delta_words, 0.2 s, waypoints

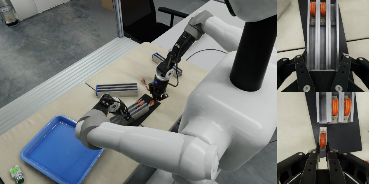R 88 834 675, -17 98 -13, -63 0 78, 14. L -58 840 584, 35 89 28, 64 -1 -77, 64. Camera 881, 0 75 66, 100 0 0

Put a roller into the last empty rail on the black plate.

R left 6 up 1 near 3 tipaway 0 close 14 L close 41
